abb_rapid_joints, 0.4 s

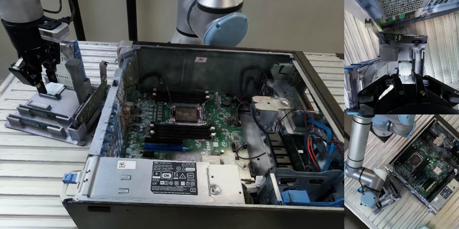R joints 20 -83 123 -132 -90 37, 282 -383 83, 0 0 -100, 96 -28 0, 41. Camera 762 -104 473, -70 5 -71, 2 100 6
MoveAbsJ [20.4,-82.7,123.4,-132.5,-90.2,36.7], vmax, fine, tool0;
g_MoveTo 41.3;

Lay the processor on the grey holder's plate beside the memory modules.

MoveAbsJ [21.2,-77.9,127.5,-141.3,-90.2,37.4], vmax, fine, tool0;
g_MoveTo 30.5;
